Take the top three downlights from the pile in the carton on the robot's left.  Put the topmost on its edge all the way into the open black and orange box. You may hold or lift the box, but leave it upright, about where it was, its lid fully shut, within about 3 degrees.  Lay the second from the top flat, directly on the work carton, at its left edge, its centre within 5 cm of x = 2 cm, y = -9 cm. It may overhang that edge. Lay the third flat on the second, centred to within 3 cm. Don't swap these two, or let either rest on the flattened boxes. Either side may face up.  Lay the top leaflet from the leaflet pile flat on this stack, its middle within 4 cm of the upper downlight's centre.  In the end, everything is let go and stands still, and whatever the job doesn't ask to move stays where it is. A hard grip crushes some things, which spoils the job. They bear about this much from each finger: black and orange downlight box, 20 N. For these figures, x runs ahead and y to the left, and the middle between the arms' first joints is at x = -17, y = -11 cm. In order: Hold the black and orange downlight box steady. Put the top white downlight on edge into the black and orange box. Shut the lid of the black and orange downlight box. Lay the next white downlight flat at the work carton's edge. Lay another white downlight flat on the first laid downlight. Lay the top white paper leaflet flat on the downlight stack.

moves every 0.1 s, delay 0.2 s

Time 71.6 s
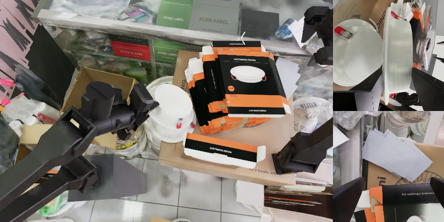C569 R608638349500600497496497400086 L493639302573555540548417527031

hold
hold
hold
hold
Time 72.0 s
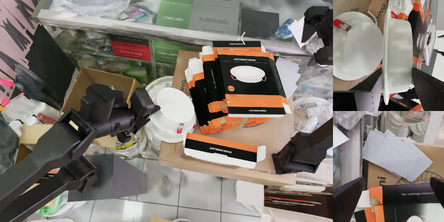C569 R608638349500600497496497400086 L493639302573555540548417527031

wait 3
L501505501
L503508501
L504510502
L504510502
L502511502
L501513501
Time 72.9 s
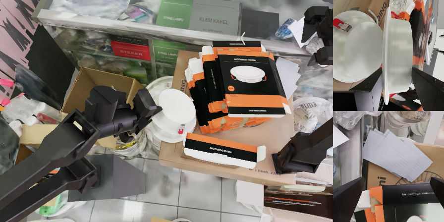C569 R608638349500600497496497400086 L494643302574555540548416526031

L499513500500499501514
L497515497499500502500
L497510498499500502496
L496511499498499503489
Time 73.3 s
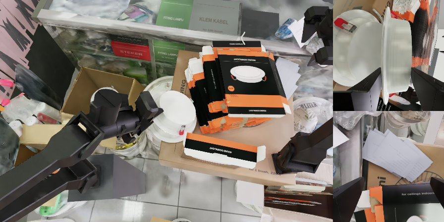C569 R608638349500600497496497400086 L494647302573556540549417527048

L497512498498500504500
L497515498497500505508
L497515499496500506505
L498515499496500506507
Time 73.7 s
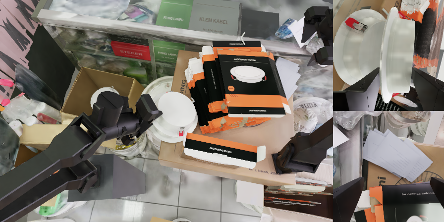C569 R608638349500600497496497400086 L493651302571560538552420529041

L499513499497500505500
L499512499497500505511
L498510500497500506509
L502504501497500506533
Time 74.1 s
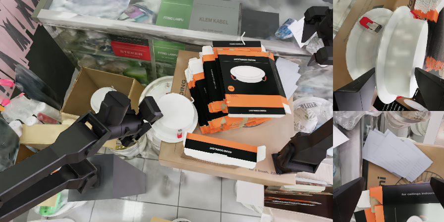C569 R608638349500600497496497400086 L492657301566566535558425533053

L505499503497500505527
L503503502497500505515
L499508500497499505500
L493508495497499506500
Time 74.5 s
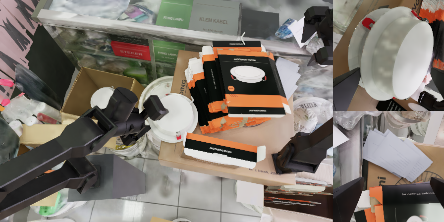C569 R608638349500600497496497400086 L494657302561572532564431535086

L489504492497500506500
L488502492496500506500
L491490495496500506500
L495479496496500506500
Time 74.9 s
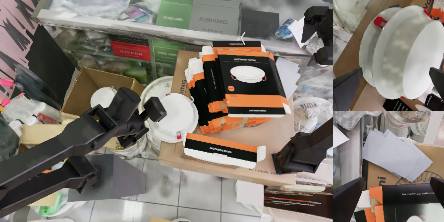C569 R608638349500600497496497400086 L490659300555578529569438538086

L482474500498492504500
L470474504500484501500
L463475506500479500500
L463474506501480499500
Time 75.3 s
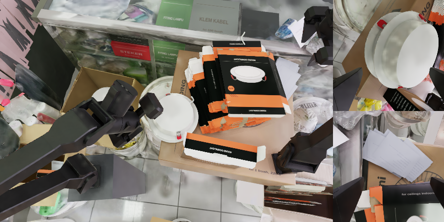C569 R608638349500600497496497400086 L484650300548582532567442546086

L463475506501480499500
L464475506501480500500
L464475506500480500500
L463474505500480499500
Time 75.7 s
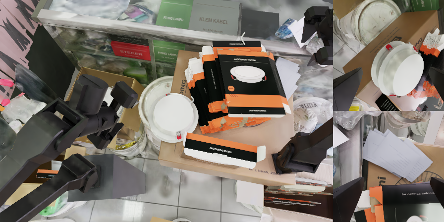C569 R608638349500600497496497400086 L469639303538581546552441562086

L463475505500480499500
L464475505501480500500
L478485503500488500500
L492496500500496500500
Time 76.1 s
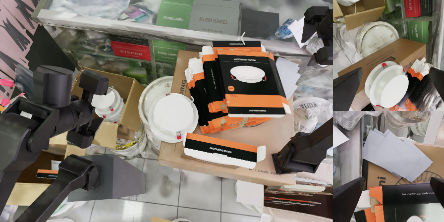C569 R608638349500600497496497400086 L455629305524580555531440573086

hold
hold
hold
hold
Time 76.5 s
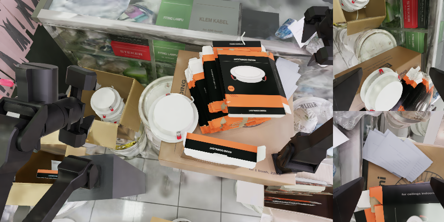C569 R608638349500600497496497400086 L453627306522580556529440574086

R501503499500502501500
R500512497501505503500
R500524493501508506500
R500533489502511509500
R498538484502513511500
R497540480502515512500
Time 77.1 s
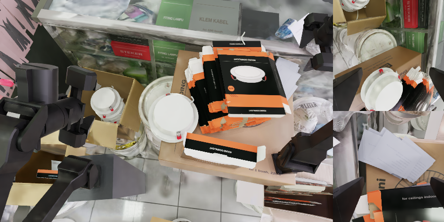C569 R608646346492600499486498401086 L453627305522580556529440574086

R495538479503515512500
R494534479502513510500
R494526483502510508500
R495515489501506505500
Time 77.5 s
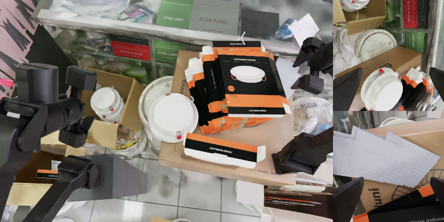C569 R606662338478597505467498406086 L453627305522580556529440574086

R497506496
hold
hold
hold
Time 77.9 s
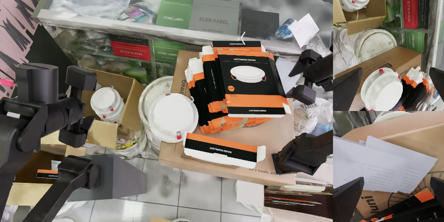C569 R604665335474596507462497408086 L453627305522580556529440574086

hold
R501501499500499498475
R502503497499499497475
R502503497499499497489
R503503496499499496509
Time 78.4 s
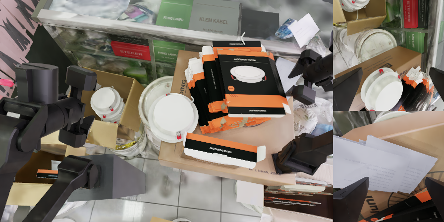C569 R604666334475597507462497407052 L453627305522580556529440574086

R503503497499499496500
R501502498
R501502499
R501504500
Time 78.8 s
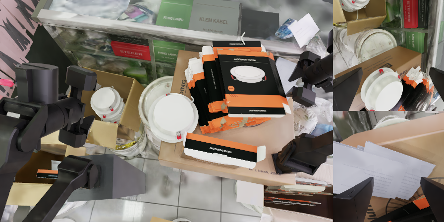C569 R606667333480598505464498407061 L453628305522580556529440574086

R500505500
R500504500
R500504499
R500504500
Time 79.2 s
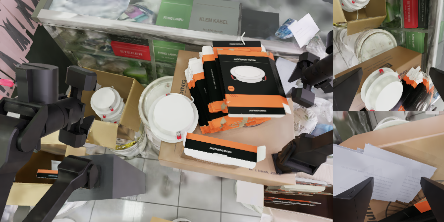C569 R606668333480598505463498407061 L453628305522580556529440574086

R499506500
R499504500
R500505499
R500504500
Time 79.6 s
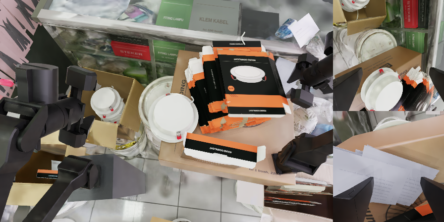C569 R606670333480598505463498407061 L453628305522580556529440574086

R500505500
R500504500
R500504500
R500504500
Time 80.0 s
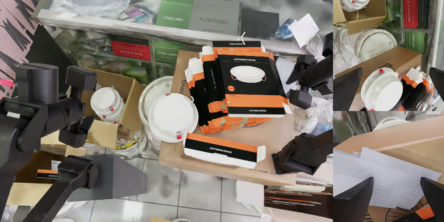C569 R606671333480598505463498407061 L453628305522580556529440574086

R500500500
R500500500
hold
hold
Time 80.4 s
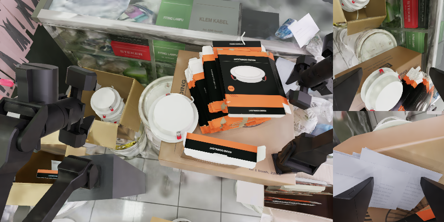C569 R606672333480598506463498407061 L453628305522580556529440574086

R500501500
R500503500
R500503500500500500460
R500502500500500500460
R500502500500500500460
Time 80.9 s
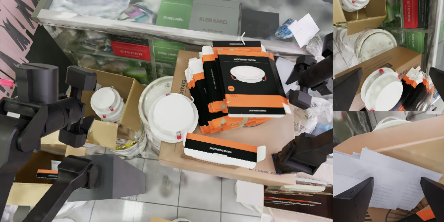C569 R606672335481598508463500407047 L453627305522580556529440574086

R499502497499500500474
R500502499499500500484
R500502499499500500484
R500502500500500500484
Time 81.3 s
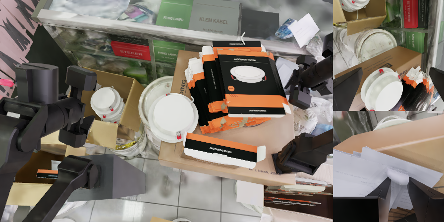C569 R605672333479598506463498407016 L453627305522580556529440574086

R507496500
R515490500
R521485502
R521483501500499499489
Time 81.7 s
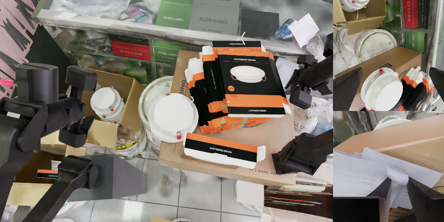C569 R608670334479598507463498407012 L453627305522580556529440574086

R515473501500499500489
R509463500499500500489
R504451501502501499490
R501445501504501498490
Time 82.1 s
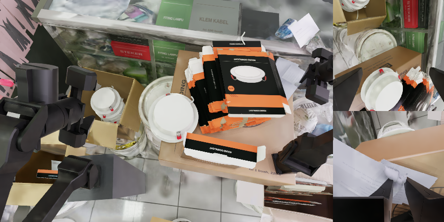C569 R615660334480598506464498407012 L453627305522580556529440574086

R500441501507501498490
R500441500508502497490
R500442500509502496490
R500442501511502496490
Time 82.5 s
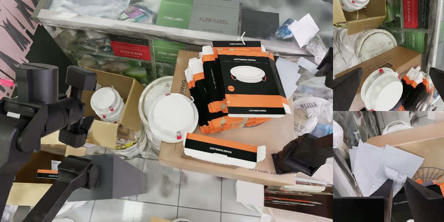C569 R615637335483598514462507408012 L453627305522580556529440574086

R500465500507501498490
R500489499
hold
hold
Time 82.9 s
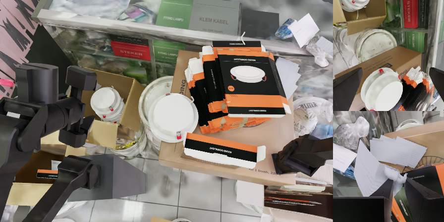C569 R615622335487596524460517410011 L453627305522580556529440574086

hold
hold
hold
R498499502500499499490
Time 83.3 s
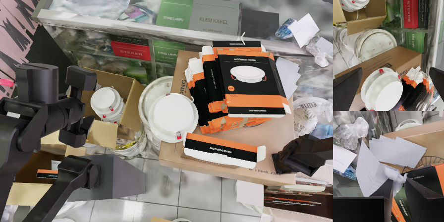C569 R615622335487596524460517410011 L453627305522580556529440574086

R492499506501494499490
R482500511501487499490
R472499515502481499490
R462498517503475499490
R454498518505470499490
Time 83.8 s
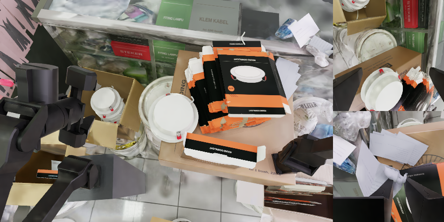C569 R609622339484596522475518405011 L453627305522580556529440574086

R445499517505466500490
R436499514505463500490
R429499509506460500490
R425499503507458500490
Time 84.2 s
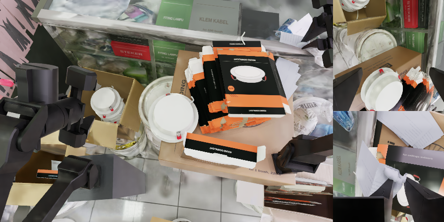C569 R588622346475595519520524405011 L453627305522580556529440574086

R421498495507457500490
R419498486507456501490
R419499477507456502490
R423499470507458503490
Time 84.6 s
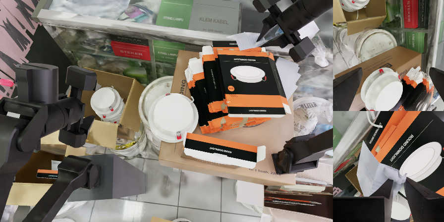C569 R556622344465593509569532435011 L453627305522580556529440574086

R428499464507459503490
R435499459506462504490
R442500456506465504490
R451500456505469504490
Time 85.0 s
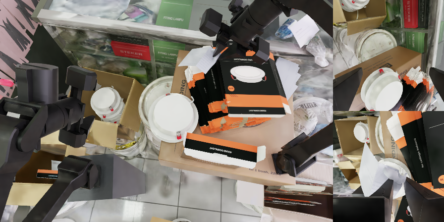C569 R530622333460591497590539480011 L453627305522580556529440574086

R460499460504473503490
R469499466503478503490
R478500473502484503490
R488501484501490501490
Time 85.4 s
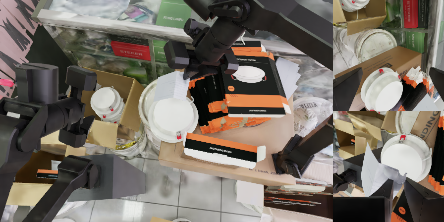C569 R510622314459590484587544524011 L453627305522580556529440574086

R496500494501496500490
hold
hold
hold
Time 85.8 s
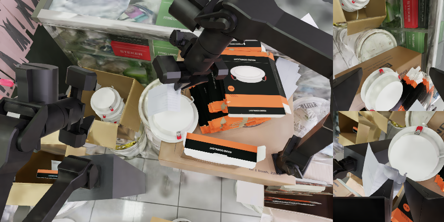C569 R507622311460590481584544532011 L453627305522580556529440574086

hold
R497504498
R493509495
R491510495
R490510496
R491511496
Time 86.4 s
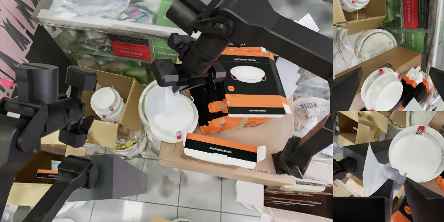C569 R504625309459590481584544532011 L453627305522580556529440574086

R491510495
R491511495
R491511495
R491511496
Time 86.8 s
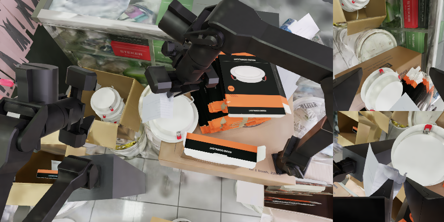C569 R501629307459590482584544532011 L453627305522580556529440574086

R499511500
R506512502500500498490
R508510504501500497490
R509508504501500497490
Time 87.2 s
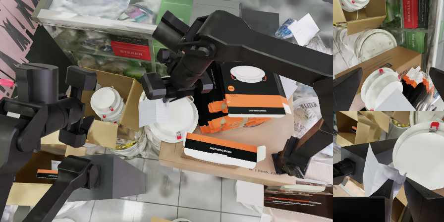C569 R500634307460590482584544531011 L453627305522580556529440574086

R510509504501500497490
R509509503
R508510503502500497490
R508511503502500496490
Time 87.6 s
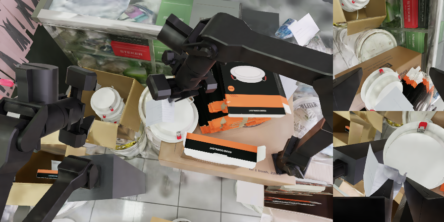C569 R504637308464592482586540532011 L453627305522580556529440574086

R506508503502500497490
R506508503502500497490
R507510504502500496490
R506507503501500497490
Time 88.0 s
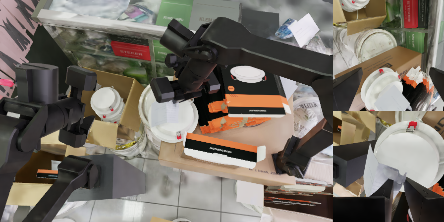C569 R506640309468594485587535533011 L453627305522580556529440574086

R506508503501500497490
R508510503502500496490
R507509503502500496490
R505509503502500495490
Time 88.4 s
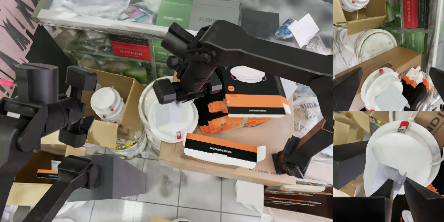C569 R509644310473595486589530534011 L453627305522580556529440574086

R506511502502500494490
R507512503503500493490
R507512503503500493490
R507512503503500493490
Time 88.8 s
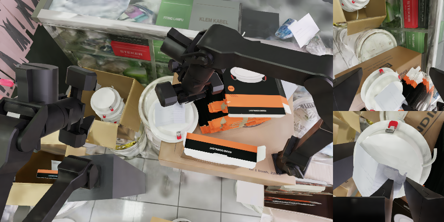C569 R512648311480598490591522535011 L453627305522580556529440574086

R507512503503500493490
R505508502501500496514
R502504501500500499510
R501501501500501500525
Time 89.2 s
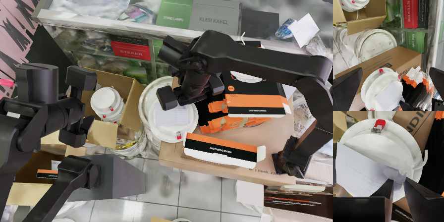C569 R514652312488599493592514536011 L453627305522580556529440574086

R501500500500500500512
R501498500500500500510
R501496501
R502484501
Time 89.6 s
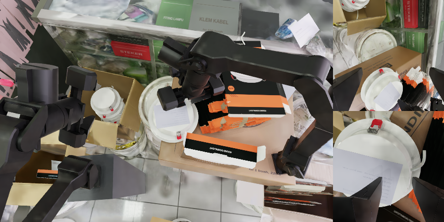C569 R515652312489599493592513536038 L453627305522580556529440574086

R504472502
R506464503
R507462503499500502500
R506457503499500504540
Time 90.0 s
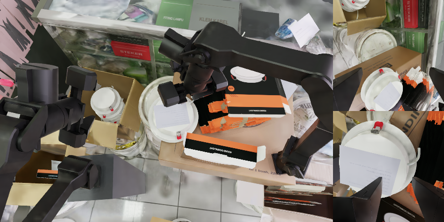C569 R516643313489599493592513536038 L453627305522580556529440574086

R506453502498500505540
R504471501499500503534
R502491500499500501512
hold
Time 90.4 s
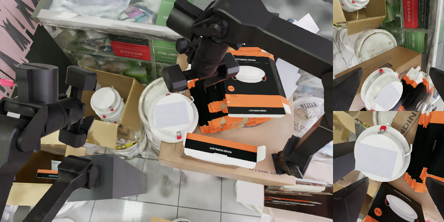C569 R518627314483598491592519535082 L453627305522580556529440574086

hold
hold
hold
hold
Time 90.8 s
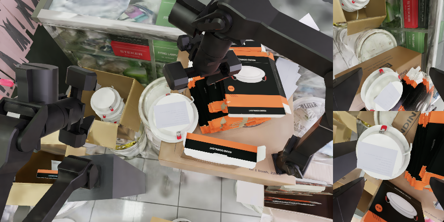C569 R518627314484598491592519535084 L453627305522580556529440574086

hold
hold
hold
hold
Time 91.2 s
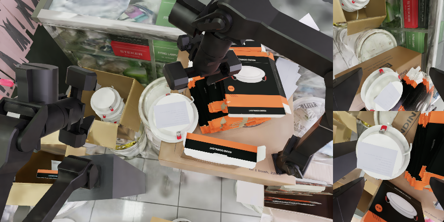C569 R518627314484598491592519535084 L453627305522580556529440574086

hold
hold
hold
hold
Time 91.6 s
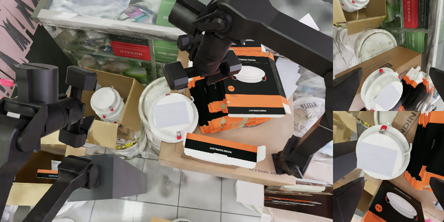C569 R518627314484598491592519535084 L453627305522580556529440574086

hold
